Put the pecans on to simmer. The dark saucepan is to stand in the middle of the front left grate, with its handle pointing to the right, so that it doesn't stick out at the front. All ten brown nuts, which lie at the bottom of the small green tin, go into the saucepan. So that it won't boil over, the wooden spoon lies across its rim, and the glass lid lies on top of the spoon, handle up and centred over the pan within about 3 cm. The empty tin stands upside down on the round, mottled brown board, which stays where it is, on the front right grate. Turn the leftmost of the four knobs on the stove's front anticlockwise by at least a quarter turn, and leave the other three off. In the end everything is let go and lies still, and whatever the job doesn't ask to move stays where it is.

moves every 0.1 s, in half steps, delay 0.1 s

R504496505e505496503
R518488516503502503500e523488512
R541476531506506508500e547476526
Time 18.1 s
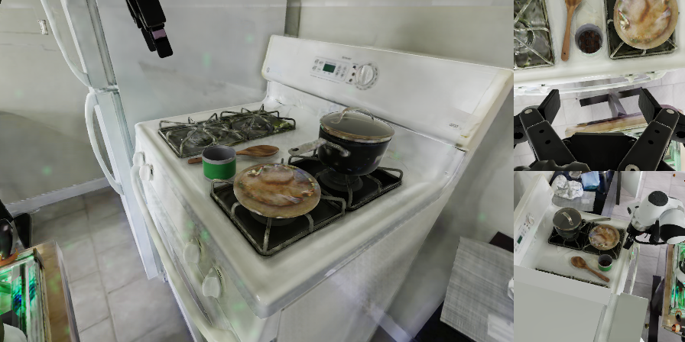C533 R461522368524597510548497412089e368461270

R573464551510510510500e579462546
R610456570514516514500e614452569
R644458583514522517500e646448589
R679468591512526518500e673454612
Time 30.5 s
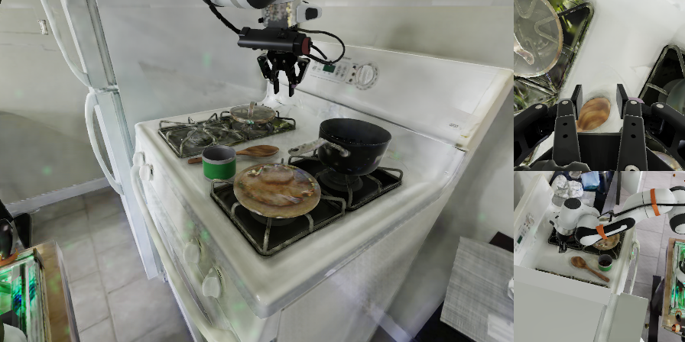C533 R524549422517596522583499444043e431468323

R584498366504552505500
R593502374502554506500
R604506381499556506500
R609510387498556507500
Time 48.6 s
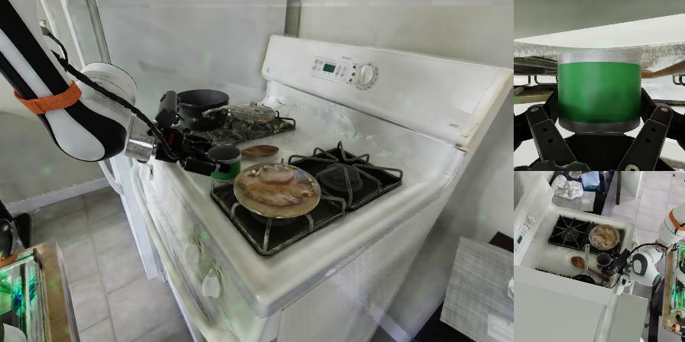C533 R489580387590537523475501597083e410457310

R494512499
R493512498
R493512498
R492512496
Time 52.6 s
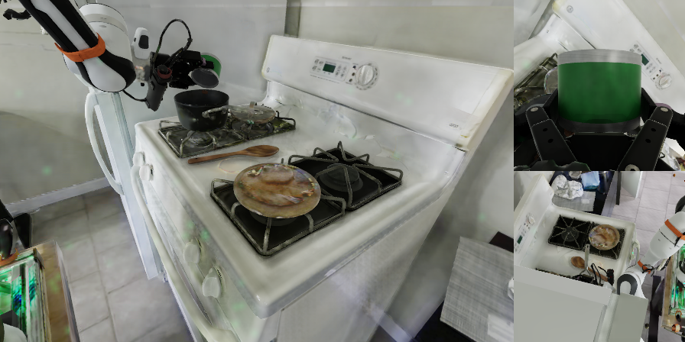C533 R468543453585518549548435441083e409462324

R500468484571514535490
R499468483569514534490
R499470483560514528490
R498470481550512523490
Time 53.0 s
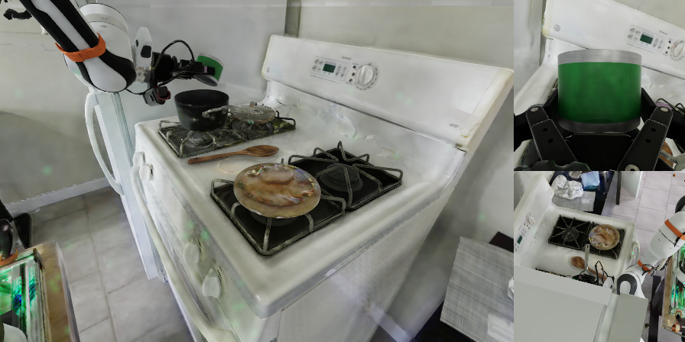C533 R468543453585518549552477418083e409462324

R498470481531508513490
R498472481517504504490
R498472481506502498490
R498472481
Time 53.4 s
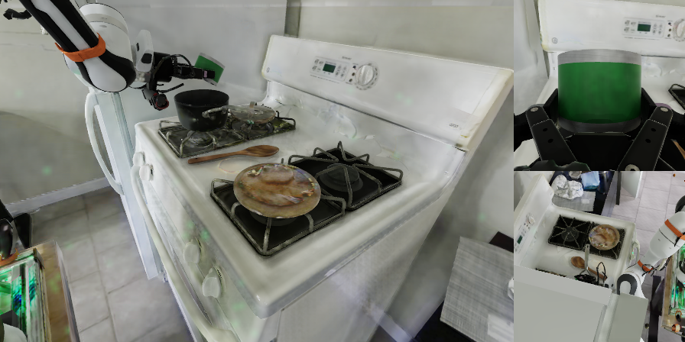C533 R468543453585517549551492414083e409462323

R498472481
R498470481498502494490
R496472483
R497476484
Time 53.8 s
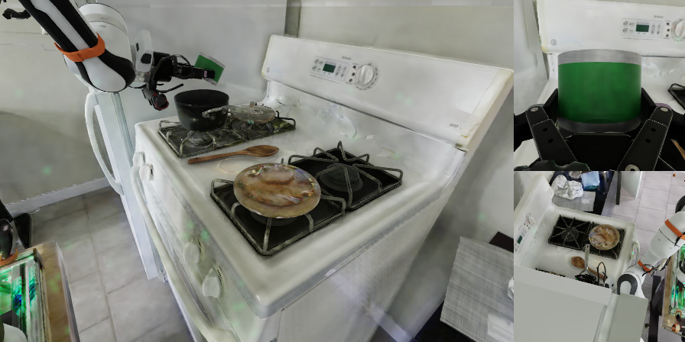C533 R468541452586516549550493414083e409461323

R499482486
R498490488
R499498493
hold
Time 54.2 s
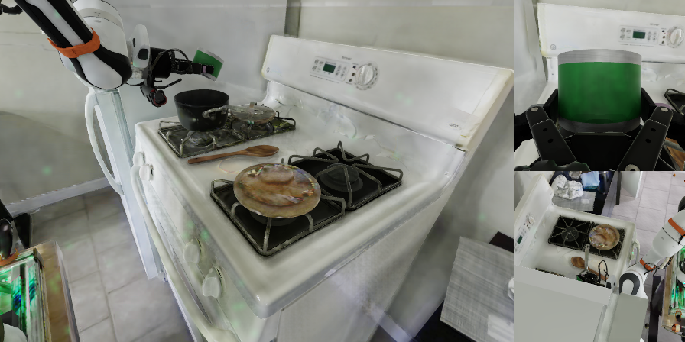C533 R468538450586515549550491414083e408460321

R501506502
R501504504
R501504504
R499502506
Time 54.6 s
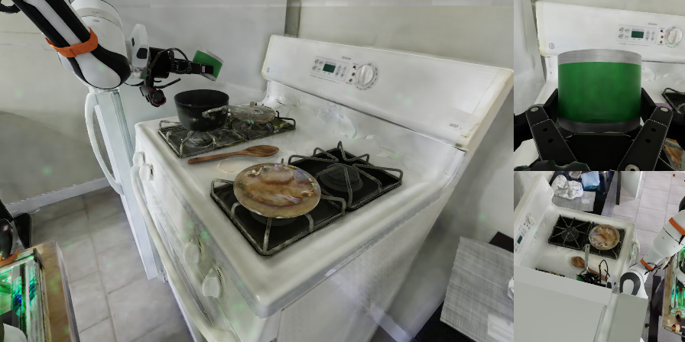C533 R468539450586515548550490414083e408460320

R499502506
R499502506
R499502506
R499502506
R508492481501502502490
R514484454501504504490
R525466407501510504490
R533452364501514507490
R540444332498516507490
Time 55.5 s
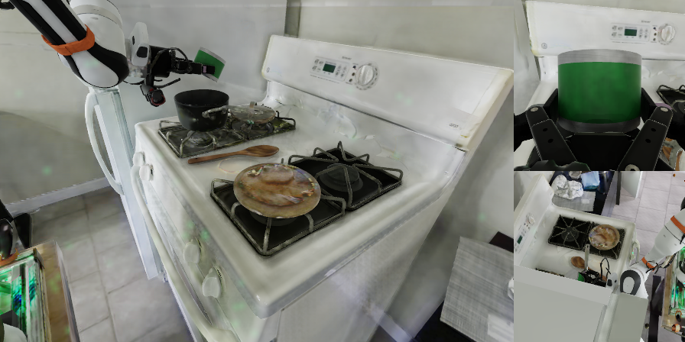C533 R472537443588518544545492411083e405458315

R546440314498516507490
R558450310498516504490
R567464310498514504490
R576482315498514504490
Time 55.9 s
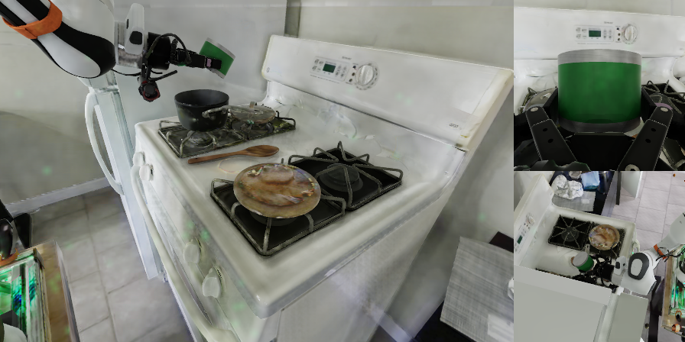C533 R481529419591520535537492407083e397454299

R584494322498514504490
R586498331500514503490
R588498337498512501490
R586510343498512501490
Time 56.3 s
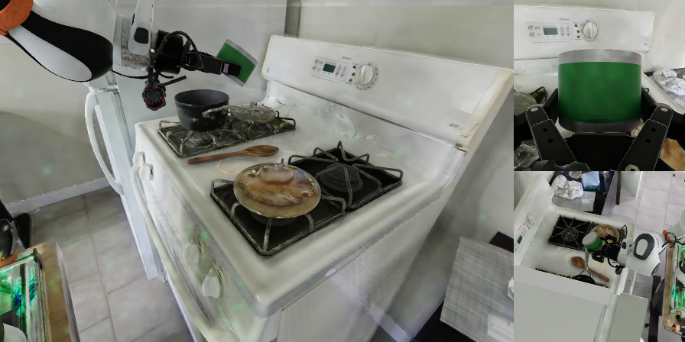C533 R496529394594523525528492404083e392453287

R584520348498510501490
R579554363501508502490
R573582375
R562616399
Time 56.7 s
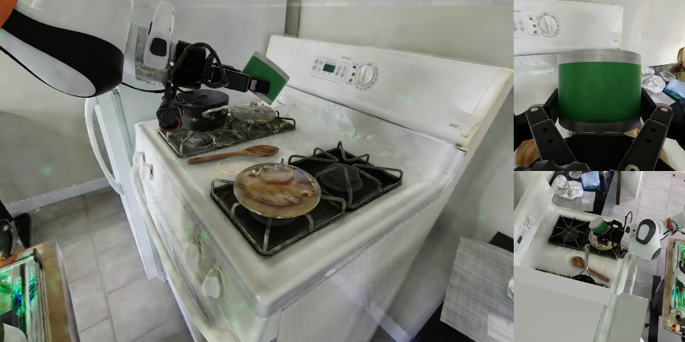C533 R509533374595523519522489403083e391454283

R556640417
R544642446
R536636465
R525616487
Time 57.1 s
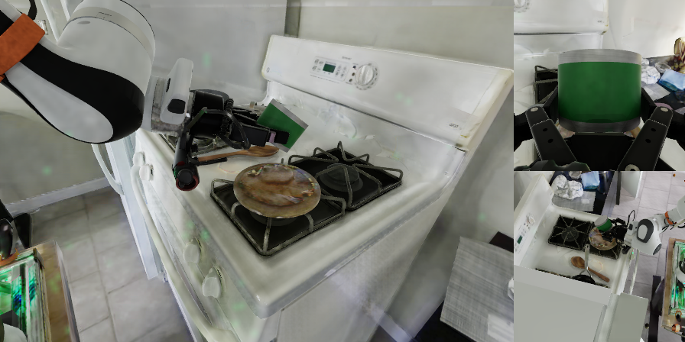C533 R517553360595525518521490403083e399453289

R517600499
R509578505
R508560509
R506534513
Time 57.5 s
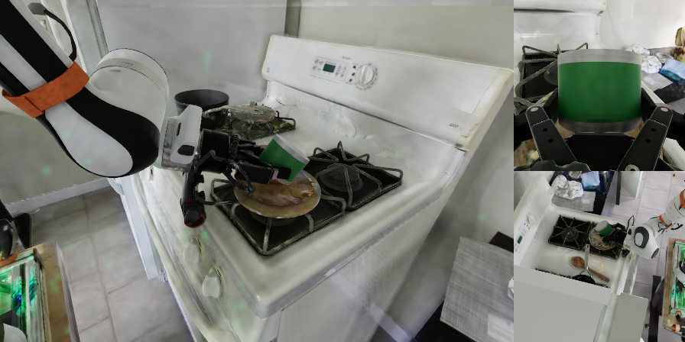C533 R519567358595526517521490403083e408454297

R504516515505496496490
R504506515
R503506513
R503506513504496499514
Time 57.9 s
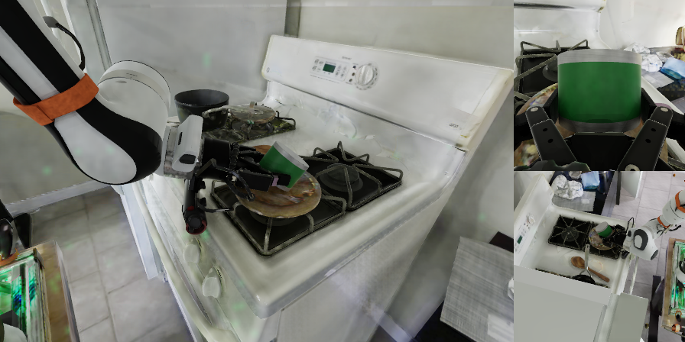C533 R519568358595525517520489403083e410454299

R503506513504496499506
R502506512503498500506
R501506507
R501506502
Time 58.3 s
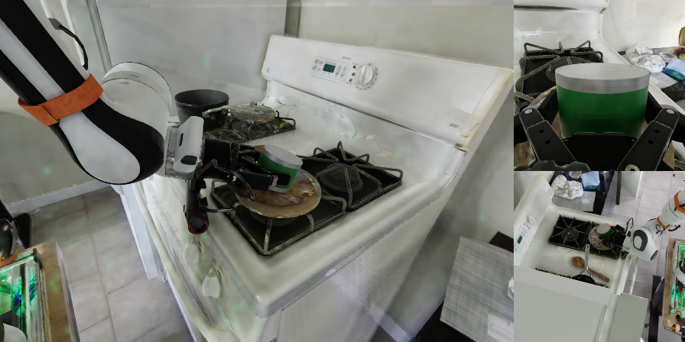C533 R519569360595524519522491403089e411455300

R502502499
hold
R502498499
hold
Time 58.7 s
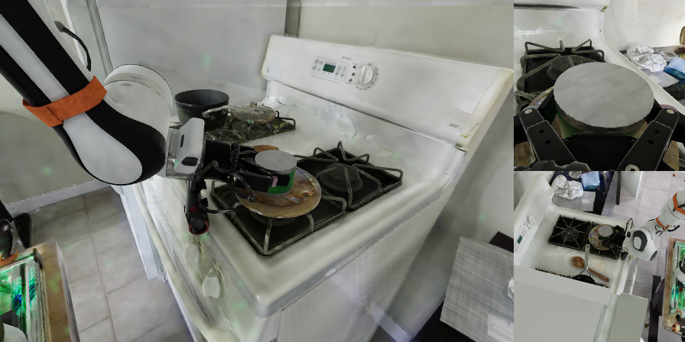C533 R519569360595524519522491403089e411455300

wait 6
R485486491
R472474484
R450458477
R429444470
R402424469
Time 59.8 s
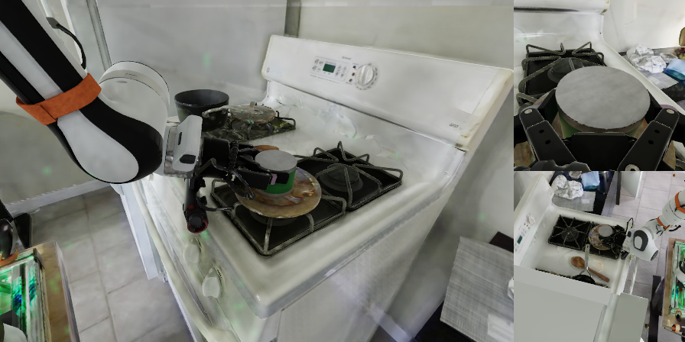C533 R517566359595524519522491403089e407454296

R384408469
R365406487
R352412500499496498500
R345446529497494500500
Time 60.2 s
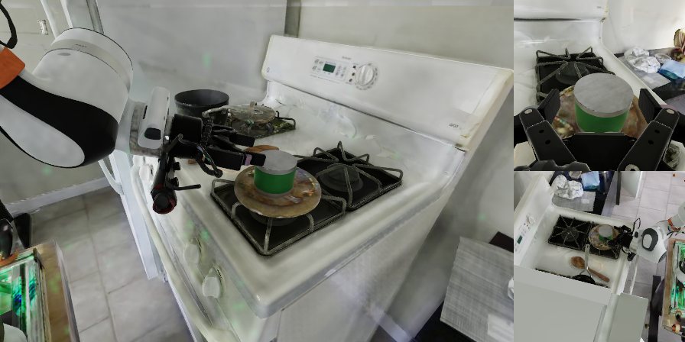C533 R502555360595525519521492403089e394454283

R343478552494494499500
R348504571493494501500
R356516580492494499500
R365524585490496498500
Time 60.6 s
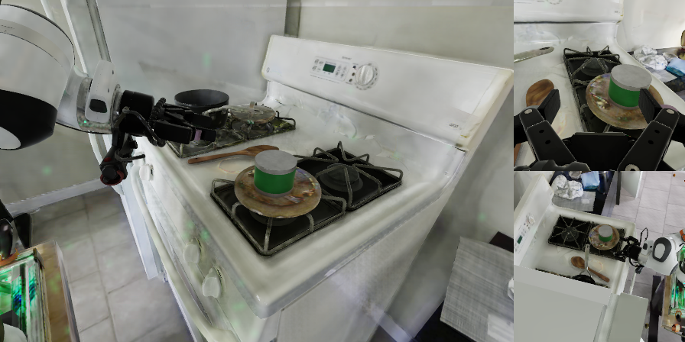C533 R478552372594526523526492404089e385455276

R369530590489496499500
R370540594490494500500
R369552595490494500500
R369568587492490499500
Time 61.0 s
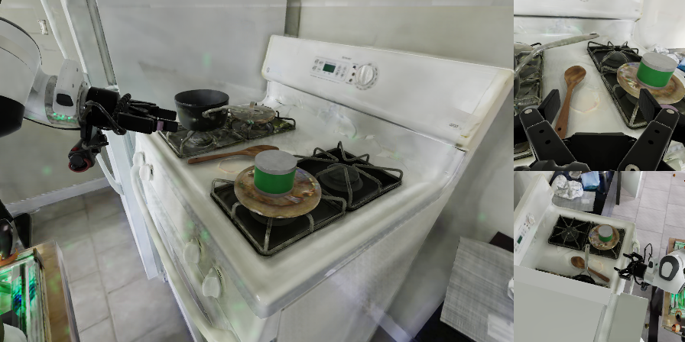C533 R457555385593525528531489406089e387454283

R366582579493488498500
R365596569496486498500
R363604561497484500500
R367612558497484500460
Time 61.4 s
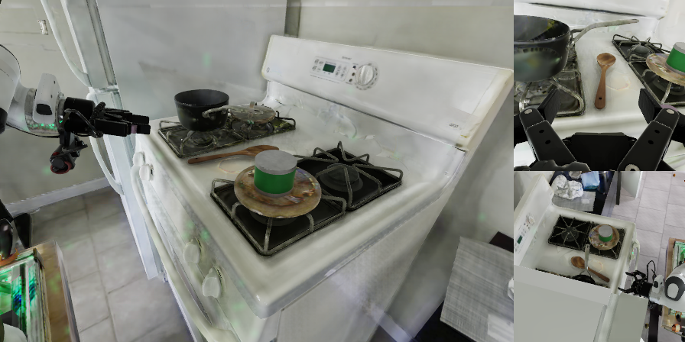C533 R437566396590524537541487410089e391455300

R369614561500482500460
R375618569500482500460
R380624578500482500461
R390628583500482500470
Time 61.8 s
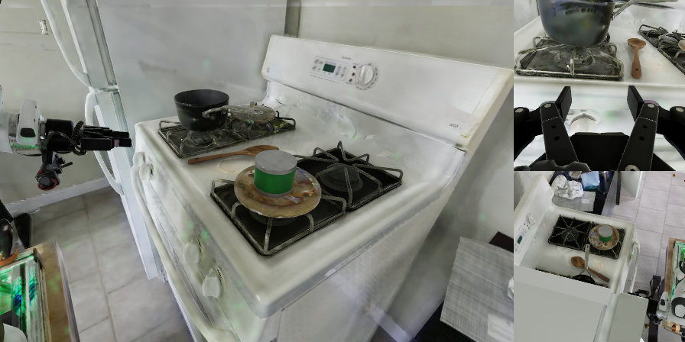C533 R417580406585524547551486415058e393461322

R398630587500484500480
R434622583498490501489
R468612581500494500500
R503588570
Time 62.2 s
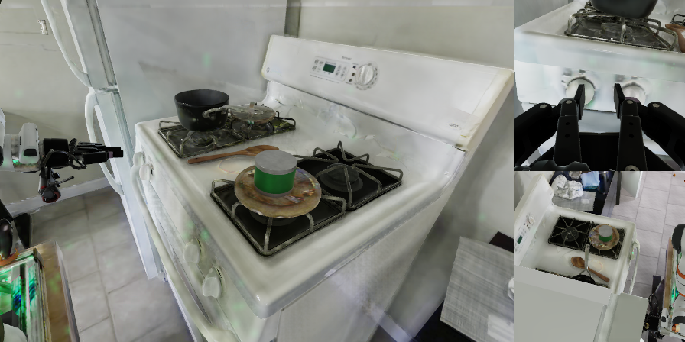C533 R405594416580524555559486420037e394472340

R524566558
R530542543
R531524534
R518512522
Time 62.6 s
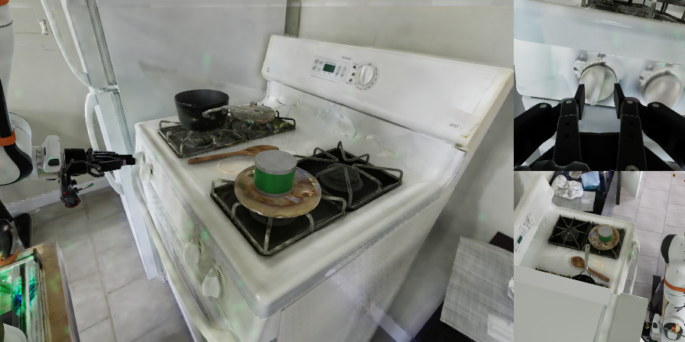C533 R409605425580523555559485420037e396482351

R509506511e518508506
R500506503e517504504
R497504500
R496504498
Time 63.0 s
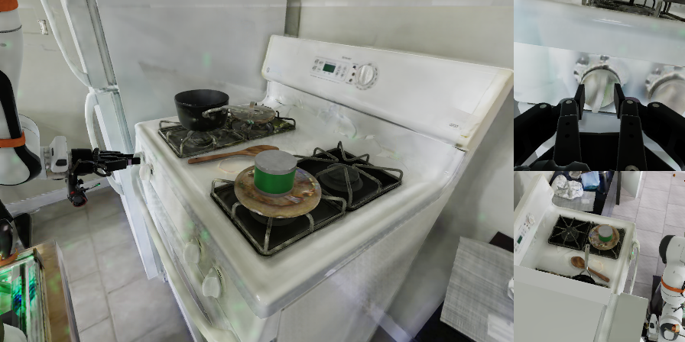C533 R411605427580523555559486420037e397483352

R496502498
R499502498
hold
hold
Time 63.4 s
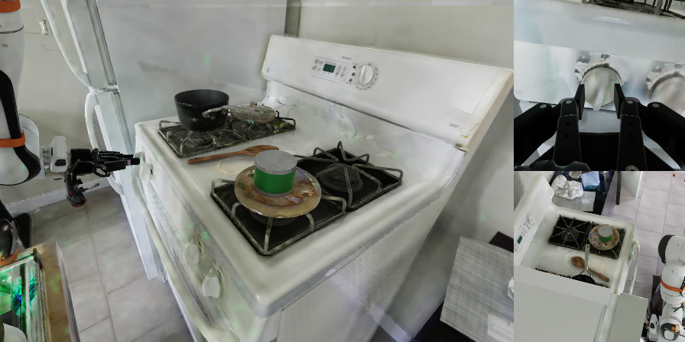C533 R410605427580523555559487420037e397483352

hold
hold
hold
R498498501500500500463
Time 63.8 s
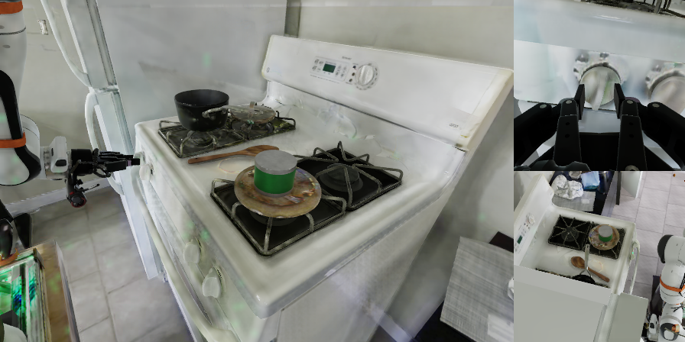C533 R410606427580524555559486420037e398484352

R500498500500500500463
R500498500500500500466
R500500500498500501475
R501500502498500501480
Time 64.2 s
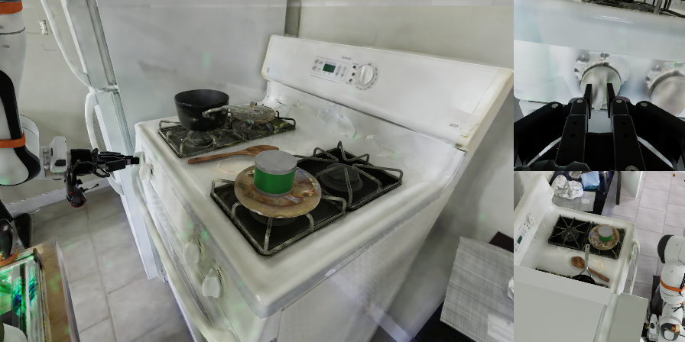C533 R410606427580523555559487420020e398484352

R501500502498500501480
R501500502498500501480
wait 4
R501500502483494488490
R501500502465490477490
R501500502441482460490
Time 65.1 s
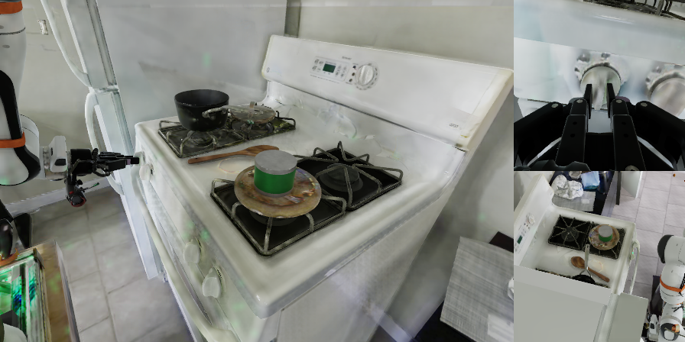C533 R410606426580523555559478422020e398484352

R501500502426478452490
R501500502417474444490
R500500503413474442490
R500500503412472440490
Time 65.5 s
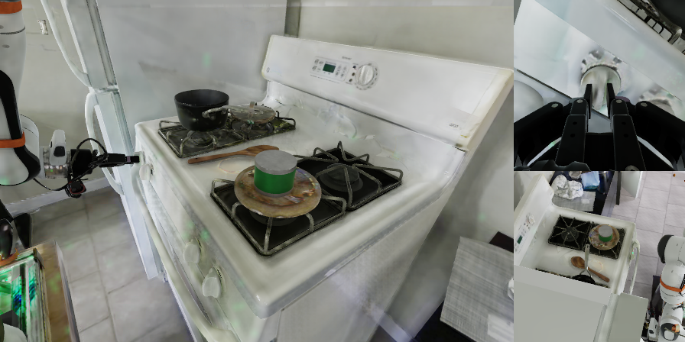C533 R410606426581523555555435447020e397483352

R500500503410472442490
R498502504410472442490
R498502504409472443490
R498502504412474443490
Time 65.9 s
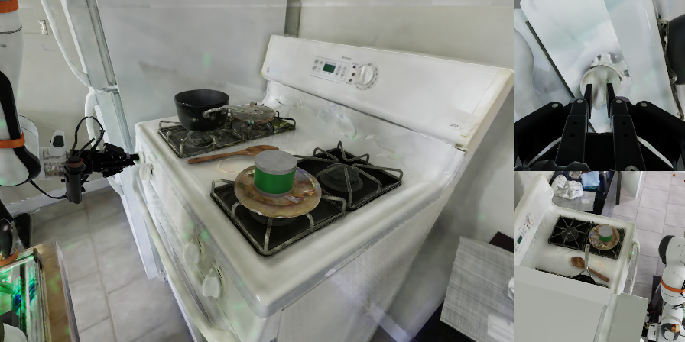C533 R411605426581522555532406490019e396483352

R498504504414474446490
R497504505429478458490
R497506505442482467490
R497506505463488481490
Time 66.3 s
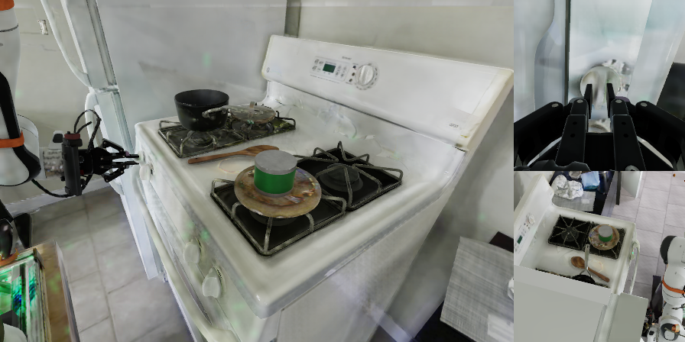C533 R411605426581521555505405530019e395483351

R497506505479494494490
R498508504490496500518
R498508504495498504518
R498508504497498505518
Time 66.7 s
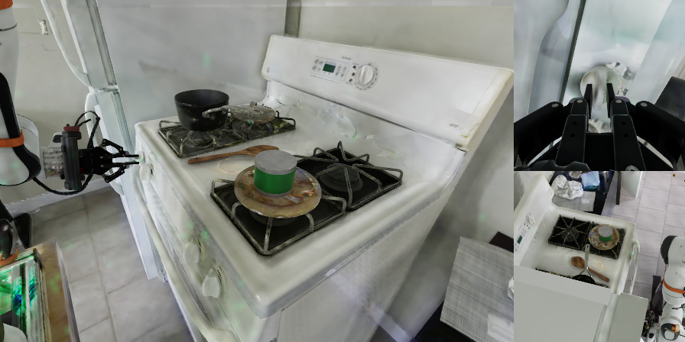C533 R411605426581522555500407538026e394483351

R498502504498498504511
R497496503
R497492500
R499492498
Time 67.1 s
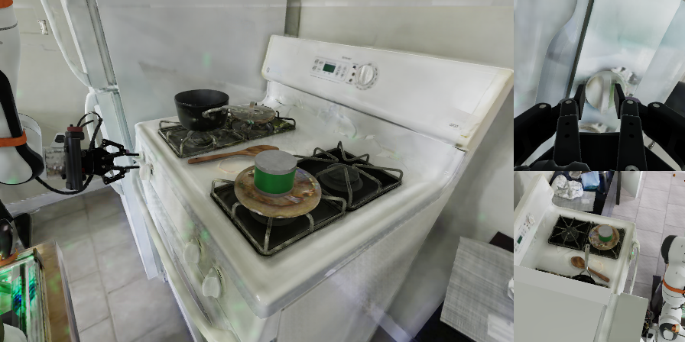C533 R411606427580525555501408539037e394482351

R497494497
R499496496
R498498494
R501498494
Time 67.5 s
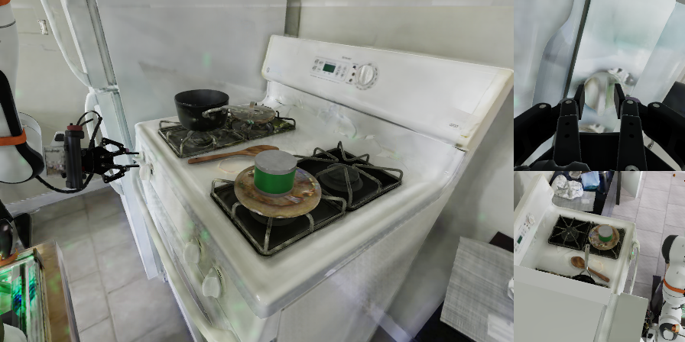C533 R410606427580524555501408539037e394482350

R502500493
R502500493
R502500493
R501498494
R502498496
hold
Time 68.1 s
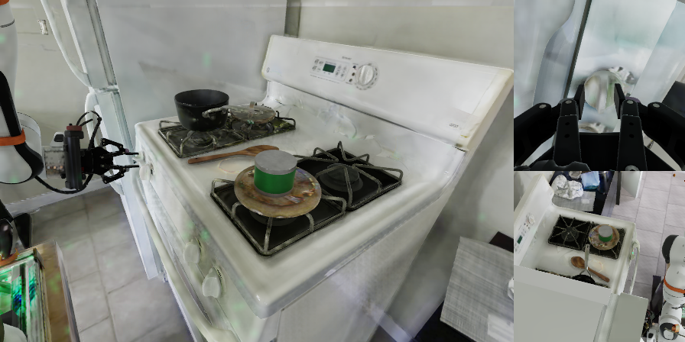C533 R410606426580524556501408539037e394482350

hold
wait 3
R482492484
R465484470501502502500
R478456451505508506500
